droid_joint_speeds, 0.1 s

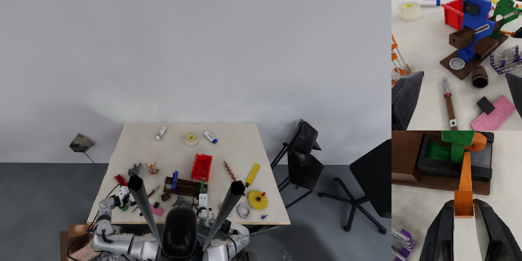R joints -39 -47 54 -34 87 16 -74, 267 -73 40, 73 5 -68, 5 -100 -3, 16. L joints -39 106 -74 18 -104 -35 -71, 256 274 169, 58 -75 -32, -79 -61 1, 81. Camera -49 -47 1061, 65 3 -76, 6 -100 1

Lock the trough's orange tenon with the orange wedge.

[-0.02, -0.01, -0.02, 0.04, 0.02, 0.01, 0.03, 1.00, 0.00, 0.00, 0.00, 0.00, 0.00, 0.00, 0.00, 0.00]
